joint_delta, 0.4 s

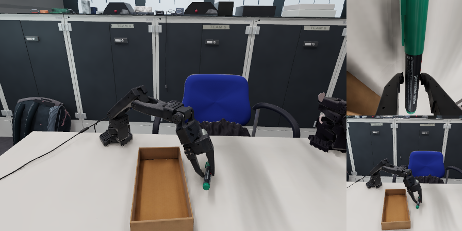R joints -52 48 -45 58 -153, 208 263 35, 30 39 -87, 16 88 44, 16. Camera 640 161 387, -91 5 -41, 5 100 1

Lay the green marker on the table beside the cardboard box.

R491541462495495496
